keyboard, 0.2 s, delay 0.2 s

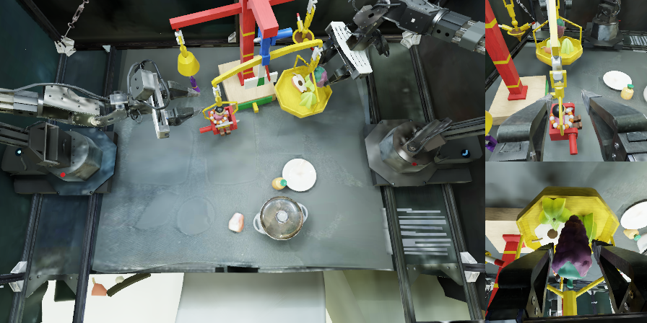R 209 650 436, -36 93 -12, 35 1 -94, 43. L -112 610 336, 93 25 26, 27 0 -96, 32. Camera 828, 0 96 29, 100 0 0

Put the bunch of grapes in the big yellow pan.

R> a1 f5 x43 L> x1
